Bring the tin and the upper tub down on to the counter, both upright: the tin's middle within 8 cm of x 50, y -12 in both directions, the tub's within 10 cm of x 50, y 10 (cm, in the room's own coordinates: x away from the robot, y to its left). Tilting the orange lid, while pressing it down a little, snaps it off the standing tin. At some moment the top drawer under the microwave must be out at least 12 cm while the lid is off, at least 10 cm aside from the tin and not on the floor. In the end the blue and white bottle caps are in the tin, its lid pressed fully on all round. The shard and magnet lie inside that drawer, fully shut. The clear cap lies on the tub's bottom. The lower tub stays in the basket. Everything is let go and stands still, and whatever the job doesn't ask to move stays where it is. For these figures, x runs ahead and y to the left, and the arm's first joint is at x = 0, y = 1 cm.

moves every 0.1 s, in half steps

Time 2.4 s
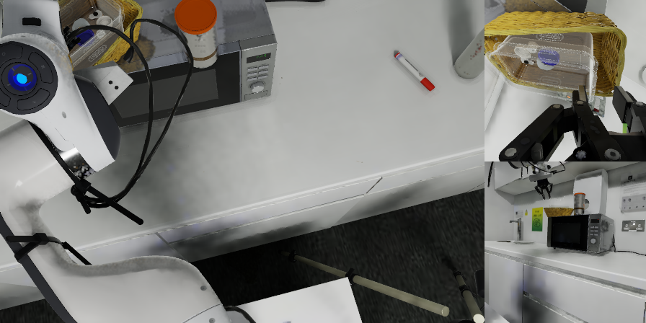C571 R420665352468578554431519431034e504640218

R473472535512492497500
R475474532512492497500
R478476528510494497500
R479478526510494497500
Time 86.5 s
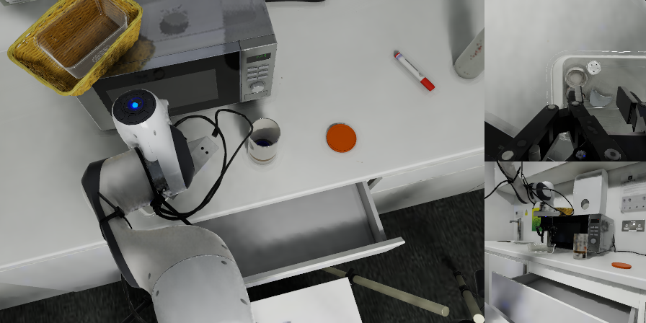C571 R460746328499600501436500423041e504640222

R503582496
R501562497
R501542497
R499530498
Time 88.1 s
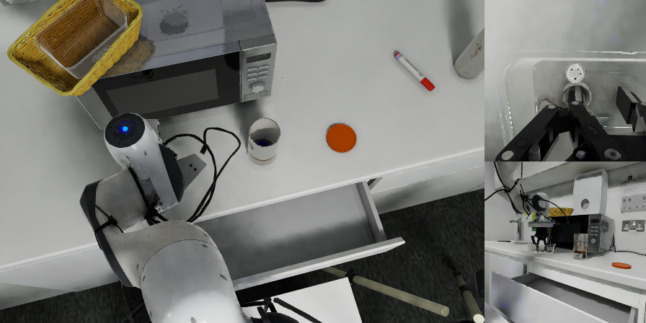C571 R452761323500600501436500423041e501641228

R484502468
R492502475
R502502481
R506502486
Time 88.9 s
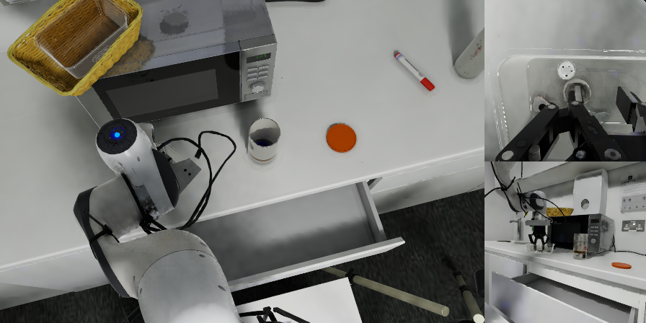C571 R451759321500600501436501423041e501640225

R526424525
R532428538
R528450531
R521468521495498498500
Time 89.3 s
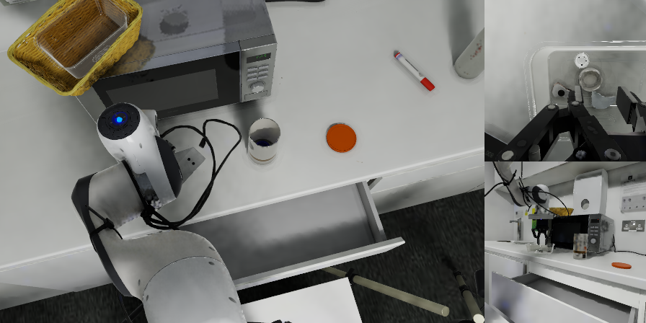C571 R454749325499600503434502425041e503640223

R513484509495496498500
R509490505495494498500
R508492503495494498500
R508492503495494498500
R506492504495496498500
R507492505495496498500
R507492505495496498500
R507490505495496498500
R507490505495496498500
R507490505495496498500
R507492505495496498500
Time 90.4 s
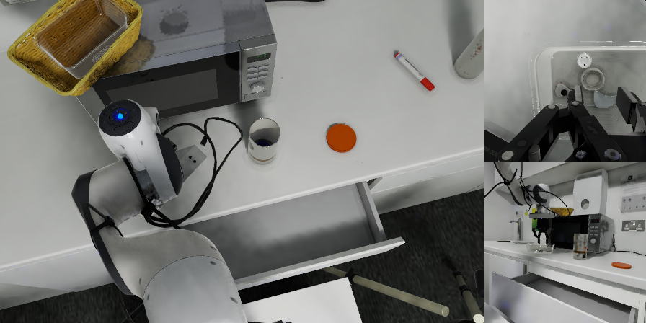C571 R454749325500600502434501425041e503640223

R508508503495496498500
R508524503496496500500
R508540503
R508550503
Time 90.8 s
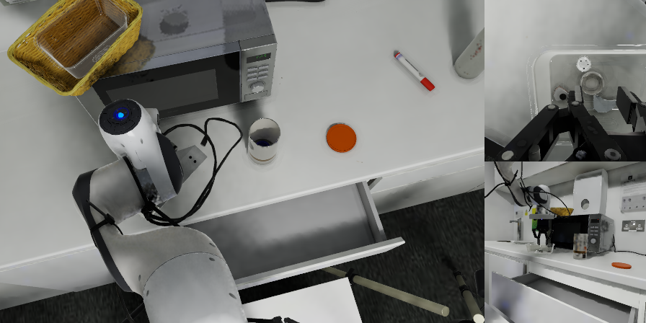C571 R454750325500600500434500425041e503640224

R506542504
R506538504
R506532504
R505524506
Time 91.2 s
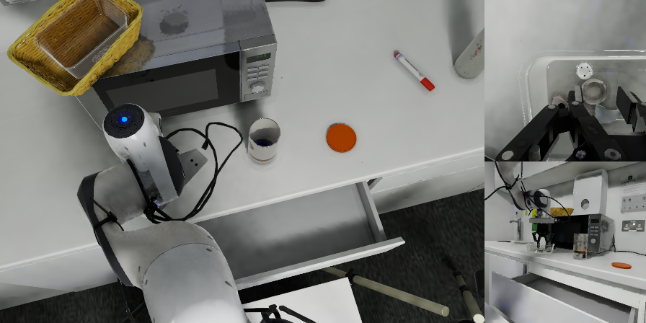C571 R455756324501600499434500425041e502640226

R505522506
R505522506
R505520506
R505522506
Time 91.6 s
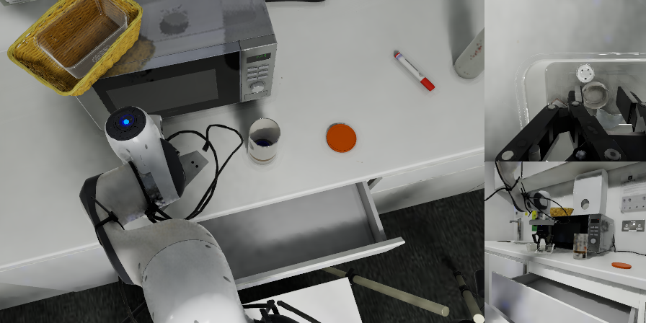C571 R455759324500600499434500425041e501641228

R505524506
R505522506
R505518506
R505512506
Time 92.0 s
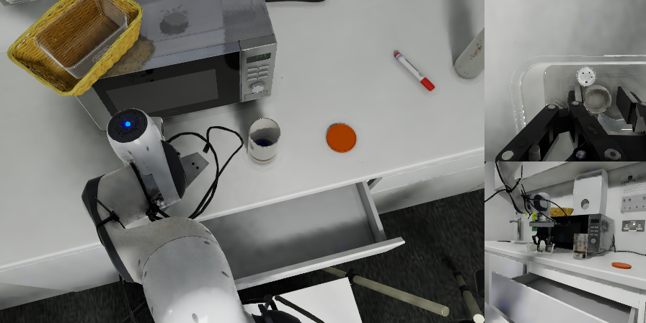C571 R455761324500600499434499425041e501641229

R505508506
R505504506
R507504505
R506504504
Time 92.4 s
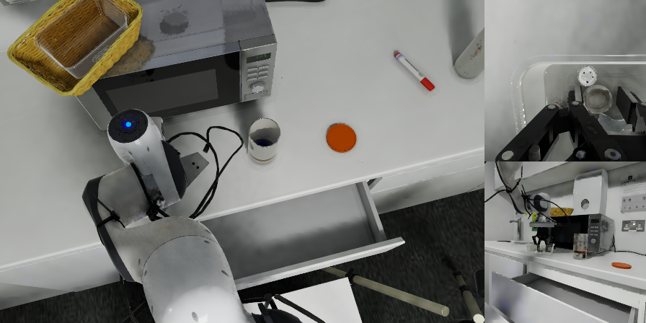C571 R455761325500600499435499424041e501641229

R506504504
R506504504
R504502505
R504502505
R504502503
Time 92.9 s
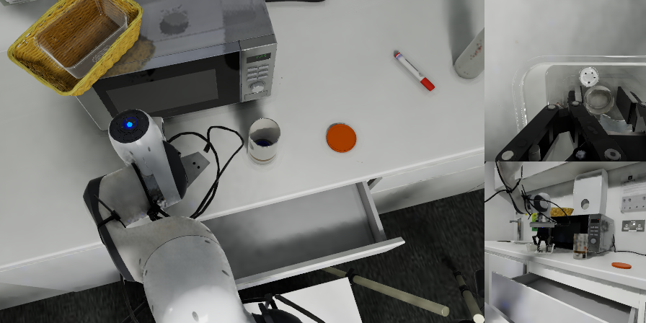C571 R455762325500600499435500424041e501641229

R504502503
R503502501
R503502501502498499460
R503502501502498499460
R503502501500498500462
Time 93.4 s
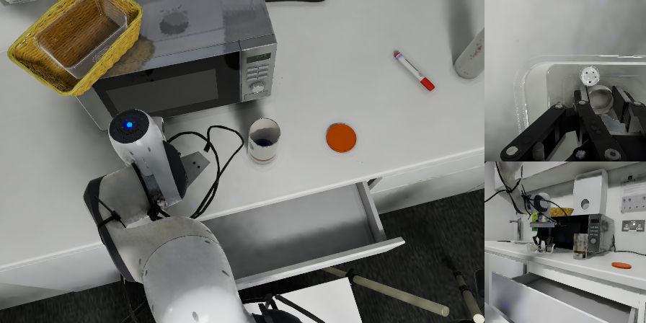C571 R455761325500600500435500424030e501641229

R502504499500498500470
R502504499500498500470
R502504499500498500470
R502504499
R502504499
R502504499
R502504499
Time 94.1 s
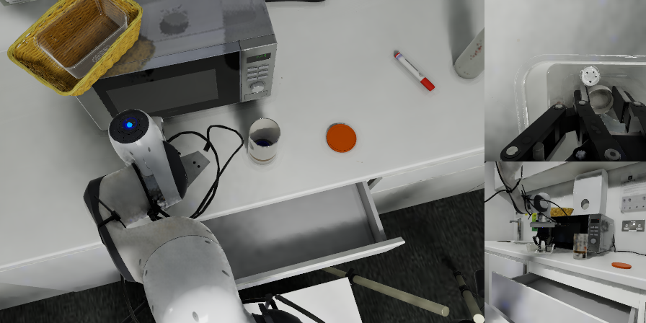C571 R455761325500600500436500423030e501641229

R502504499
R502504499
R502504499
R502502499
R502502499
R502502499
R502502499
R502502499
R502502499
R502502499
R502502499
R502502499
R502502499
R502464499
R500424500
R501384502
R500348500
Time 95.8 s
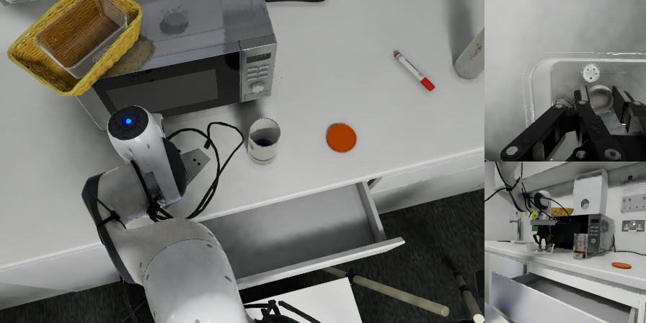C571 R455756326500600500436500423030e502640227

R516328506
R536326509
R569340518
R594356525
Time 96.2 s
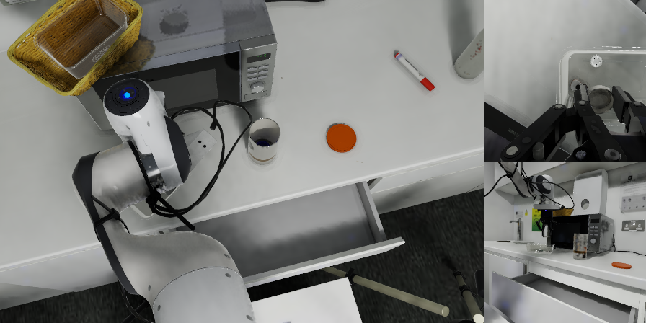C571 R462735328500600501436501423030e505640219

R600388527
R594416525
R586434523
R558450514
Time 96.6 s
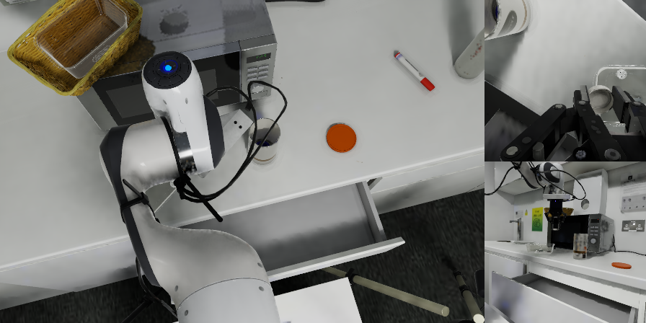C571 R478725333500600501435501424030e508639217

R558458514
R564462518
R575464522
R562466519
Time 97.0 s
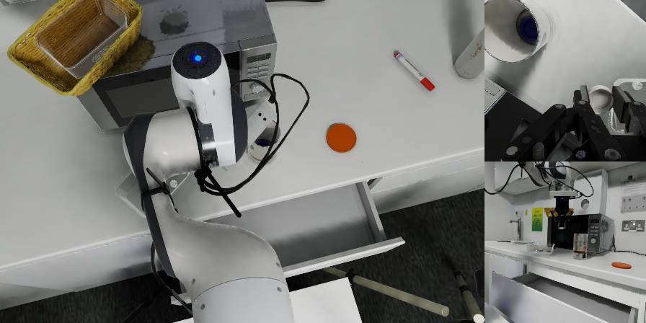C571 R489724336500600502435501424030e509639217

R564470522
R568474525
R574476529
R561476526
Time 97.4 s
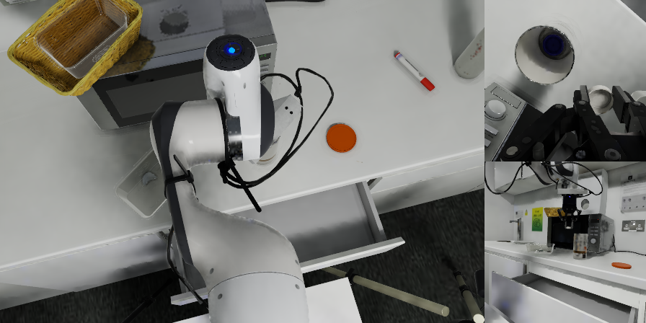C571 R499723339500600502436501424030e510639218

R554476525
R544474523
R536474520
R533474517
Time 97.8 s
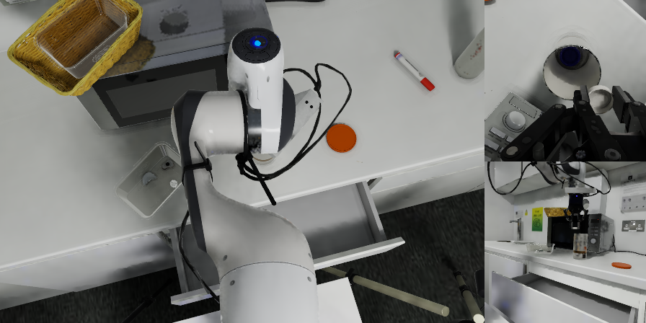C571 R509724342500600501435501424030e510640221

R526474516
R520474513
R517474512
R514472511
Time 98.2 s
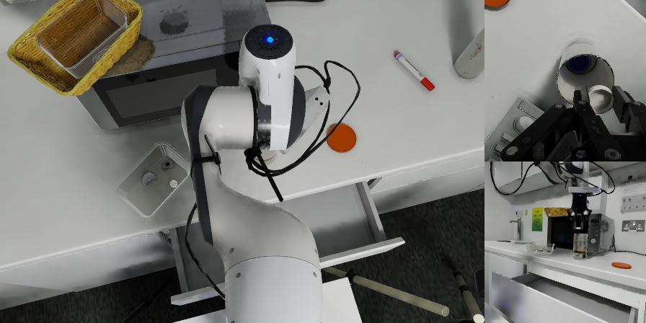C571 R513724343500600501436501424030e511640223

R513472509
R513472509
R509474509
R503474507
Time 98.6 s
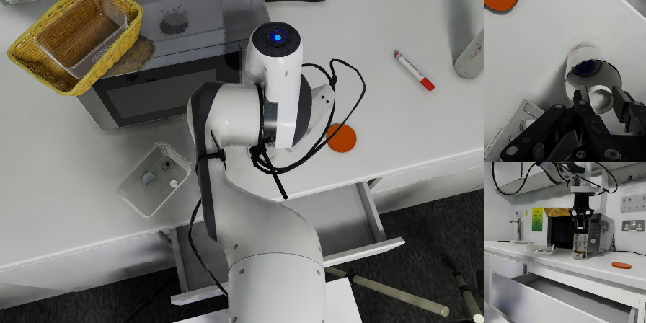C571 R515724344500600501436501424030e511640223

R498474505
R495474504
R495474503
R495476503
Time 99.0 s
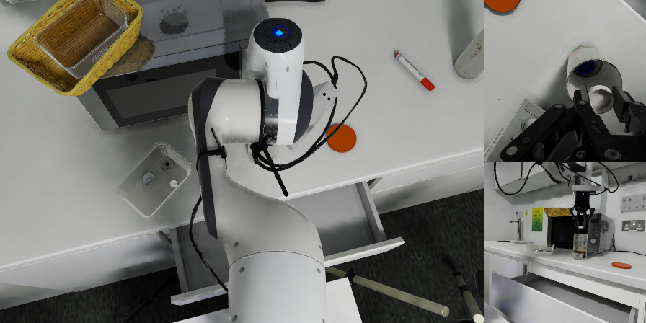C571 R516722344500600501436501423030e511640224

R495484503
R494490501
R494494501
R494496501
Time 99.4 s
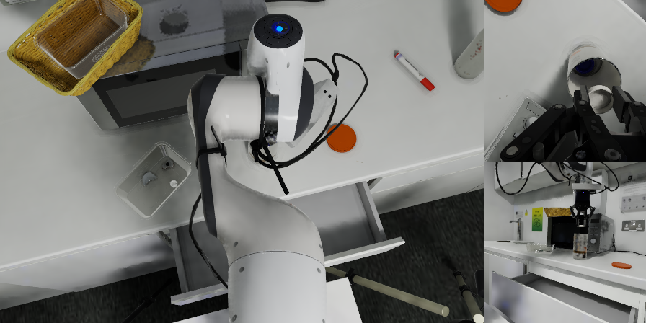C571 R516721345500600500436501423030e511640224

R494496501
R494496501
R494496501
R493496499
R493496499
R493496499
R493496499
R493496499
R494496501
R496498500
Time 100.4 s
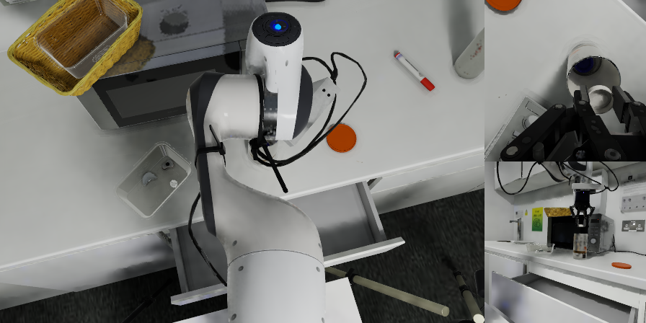C571 R515720345501600500436500423030e511640225

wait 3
R500516500
R500530500
R500542500
R500548500
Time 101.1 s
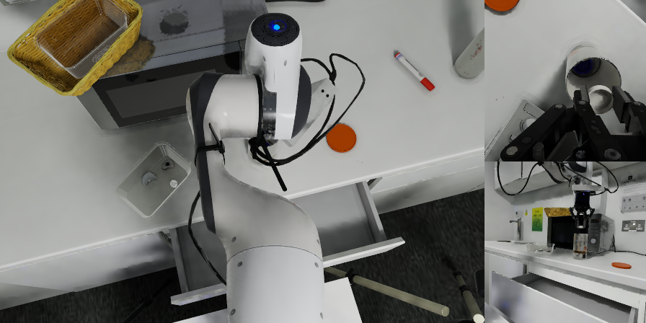C571 R515722345501600499436499423030e511640226

R499546503
R499534503
R501526502
R501524502505502502490
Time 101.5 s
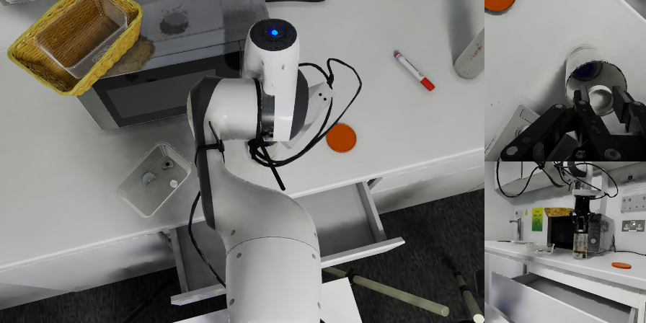C571 R515727345501600497436499423030e510640227

R501524502505502502490
R501528502505502502490
R501530502505502502490
R501524502505502502490
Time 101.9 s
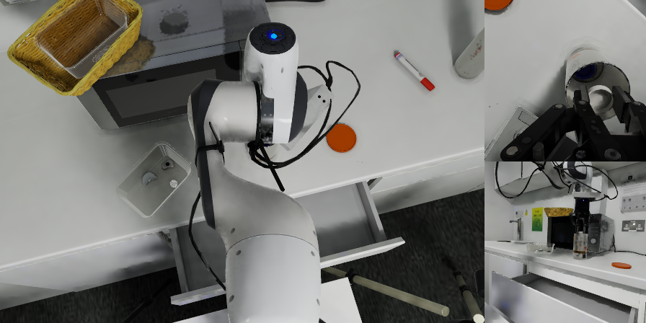C571 R515729345501600497436499423030e510640228

R501518502505502502490
R501512502505502502490
R501510502506502504490
R501508502506502504490
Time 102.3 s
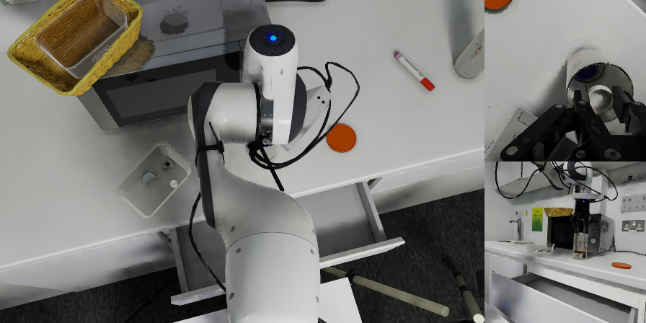C571 R515731345501600498436499423030e510640228

R502508499505502502490
R501506497
R501504497
R501504497
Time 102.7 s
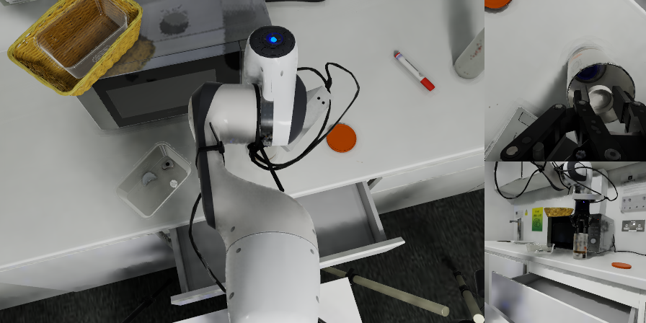C571 R515731345501600498436499423030e510640228

R501502497
R501502497
R501502497
R501502497
R501502497
R500502496
R501502493
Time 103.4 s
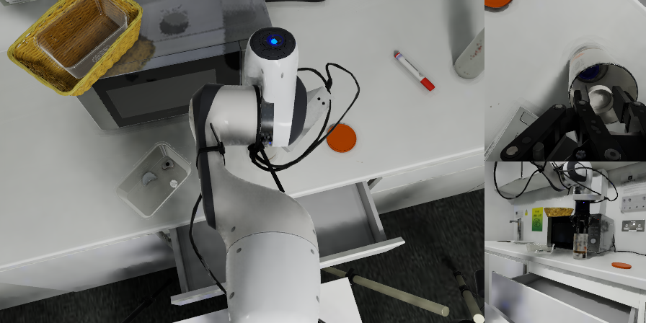C571 R515732346501600499436500423030e510640228

R499498494
R499498494
R498496496
hold
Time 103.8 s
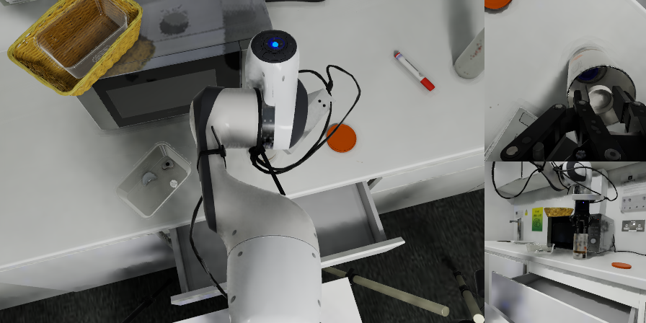C571 R515732345501600500436500423030e510640227

hold
hold
hold
R497500499501502502514
R499500498501500502508
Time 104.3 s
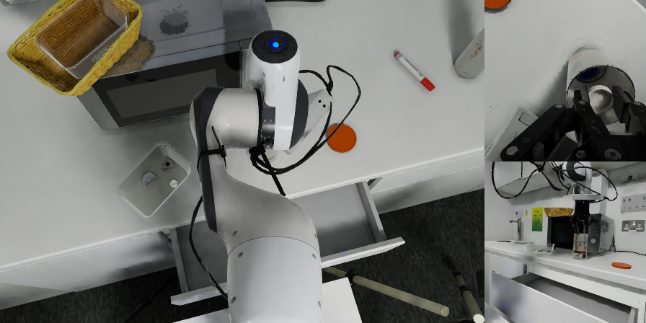C571 R515732345500600500436500423033e510640227

R500500500500500500508
hold
hold
hold
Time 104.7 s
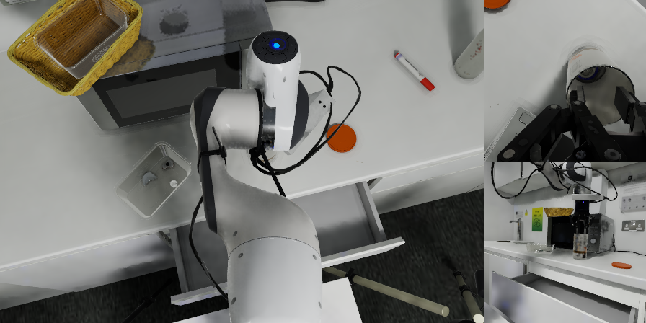C571 R515732345500600500436500423038e510640227

hold
hold
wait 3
R500458500
R498414501
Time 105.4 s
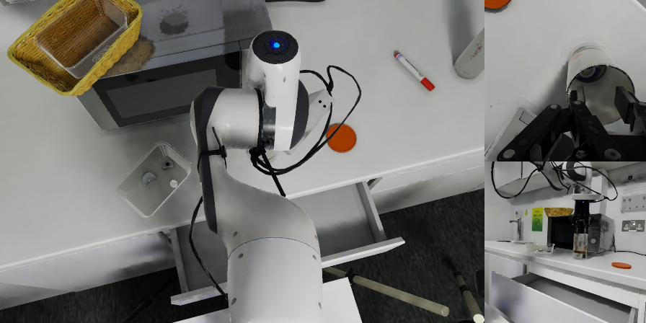C571 R515730345500600501436501423038e511640226

R477408493499516503500
R456418488498532505500
R436452482497546508500
R425482478495552509500
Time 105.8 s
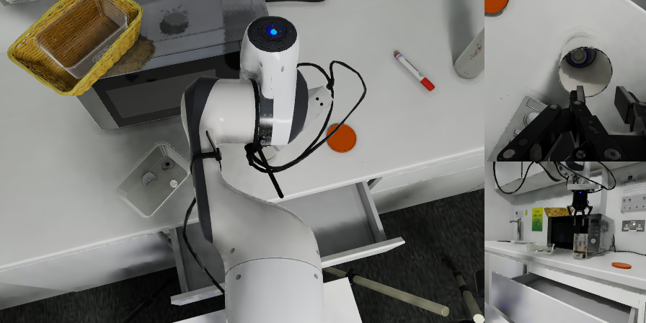C571 R510719344497600503425500434038e511640222

R422498477494554510500
R423506475494554510500
R424508472494556510492
R426506471495556509492
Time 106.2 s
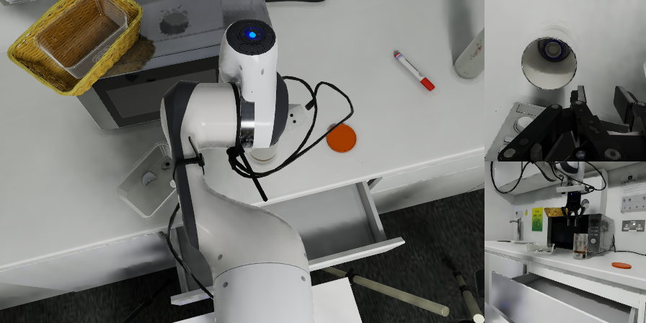C571 R499720342493600502410495456033e510640221

R426506471498556510494
R425508474500556509500
R429512477500556509500
R431516476500556509500
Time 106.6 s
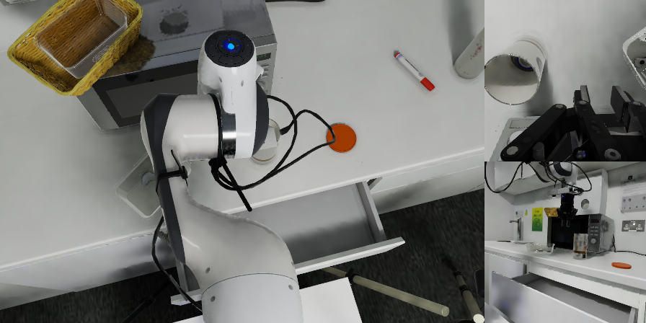C571 R489720339490599503402490482030e509639218

R433522477500556509500
R434526479501556511500
R437530479501556511500
R439534479498556510500
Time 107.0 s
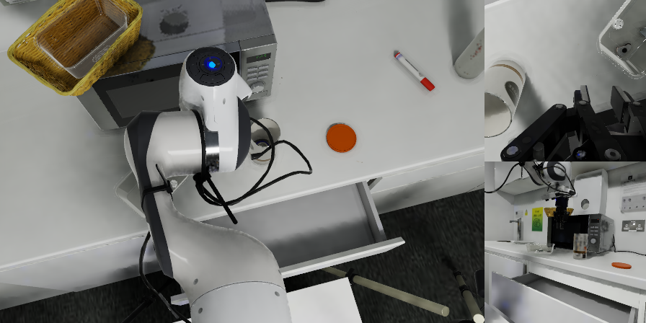C571 R479724338486599507401486509030e508639215

R443538479498556510500
R443540479498556510500
R446544480500558509500
R448548479500558509500
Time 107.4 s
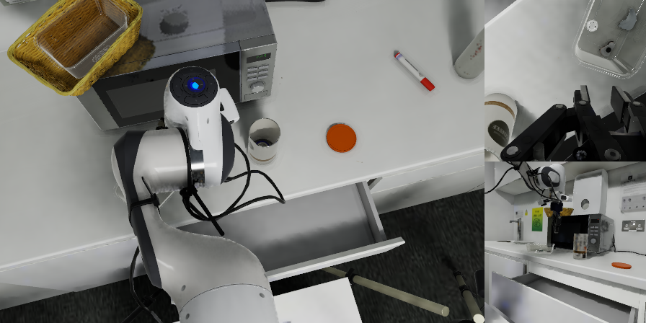C571 R471730336485598511409482536030e507639214

R453548481500554509500
R460546482500548509500
R467540483500540509500
R478526486499528507500
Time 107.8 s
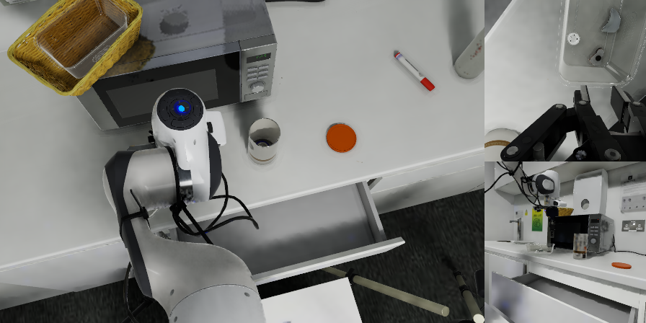C571 R466737334484598515420478555030e506639213

R481520489498522505500
R484516490498520505500
R482516491499520503500
R482518491499518503500
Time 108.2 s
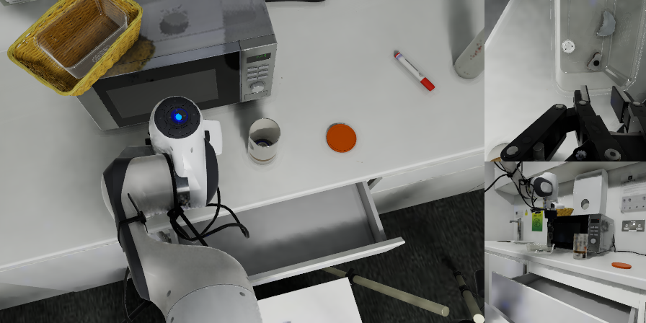C571 R464739334483597516425477562030e506639213

R482518491499518503500
R483518493499518503500
R486518494499516503500
R489514496499512503500
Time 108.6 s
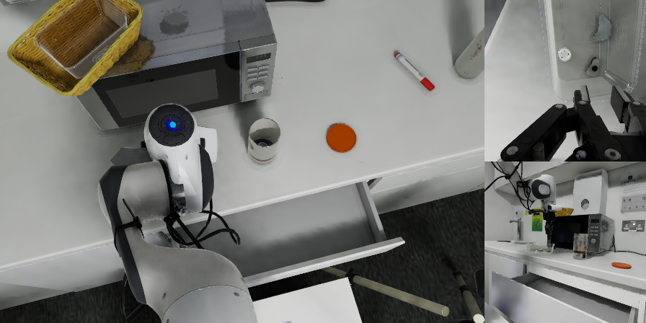C571 R462741333484597518431476568030e505639213

R494510496499508503500
R495506498
R495504498
R495504498
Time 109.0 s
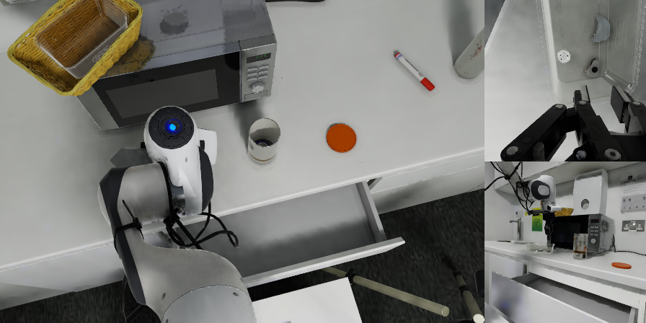C571 R462741333483597518432475569030e505639213

R496504497
R496504497
R496504497
R496502497
R496502497
hold
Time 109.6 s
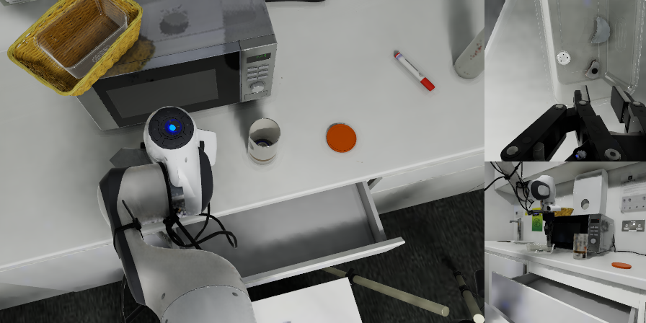C571 R461742332483597518433475570030e505639213

hold
hold
hold
R494528505
R487552511
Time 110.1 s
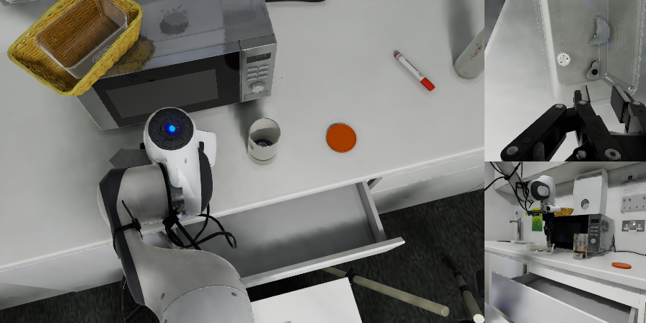C571 R461743332483597518433475570030e505640214

R487552511
R486560513
R485558516
R485554516
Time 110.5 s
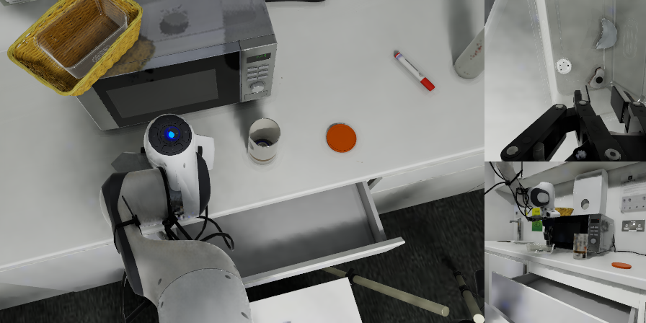C571 R460750333483597519433475570030e503640218

R486544513
R486538513
R487532511
R489524510
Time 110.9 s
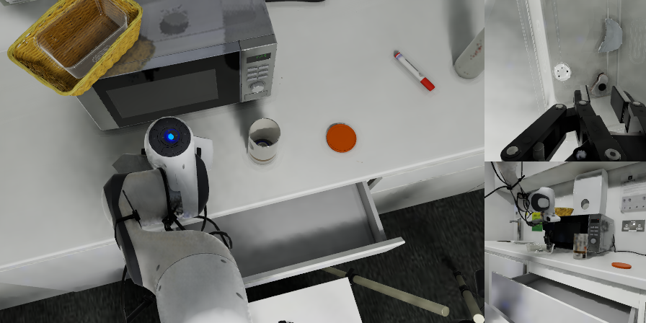C571 R459755334483597518433475570030e503640222

R491522509
R490520507
R490518507
R490520507
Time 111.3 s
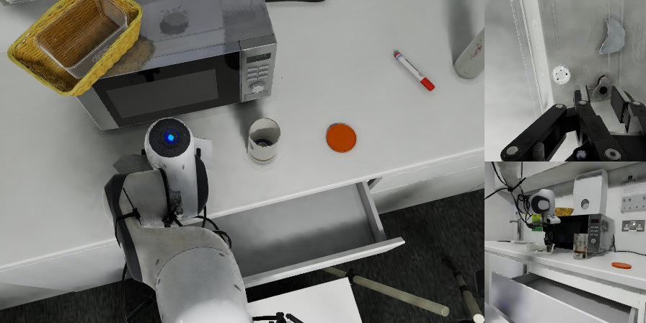C571 R458758335483597518433475570030e502640225

R490522507
R490520507
R492516506
R493512503
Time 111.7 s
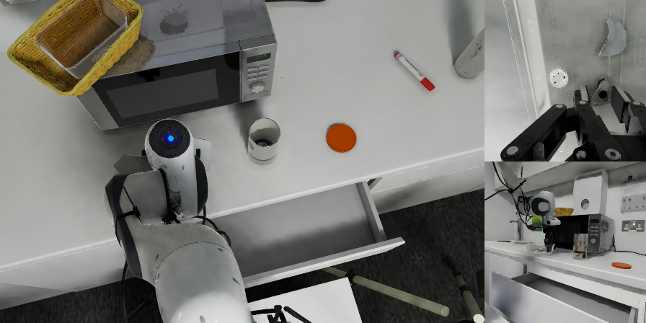C571 R458760335483597518433475570030e502640226

R493508503
R493506503
R493506503
R493506503
R493506503
R493504503
